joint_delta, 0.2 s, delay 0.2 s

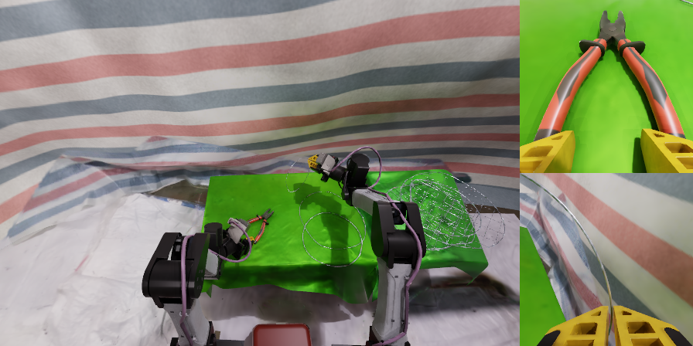R joints -1 132 91 39 -54 -38, 591 -101 175, 59 81 -2, 66 -46 60, 3. L joints 1 104 24 43 32 21, 361 146 -2, 69 -52 -50, -60 -80 1, 45. Camera -54 67 790, 68 3 -73, 4 -100 -1

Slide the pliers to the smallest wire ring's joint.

R563574565520494465497 L500493499493503503501
